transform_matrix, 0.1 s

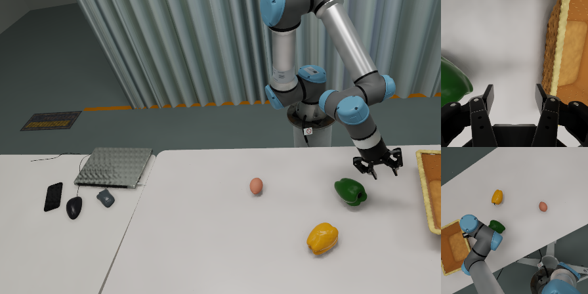R 325 440 147, -17 37 -91, -39 83 41, 58. Camera 1063 597 1039, -44 -56 -70, -63 75 -20
matrix: -0.906 -0.387 -0.170 0.325 -0.423 0.828 0.369 0.440 -0.002 0.406 -0.914 0.147; gripper: 0.058

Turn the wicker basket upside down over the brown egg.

matrix: -0.906 -0.377 -0.191 0.294 -0.423 0.810 0.407 0.506 0.001 0.449 -0.893 0.135
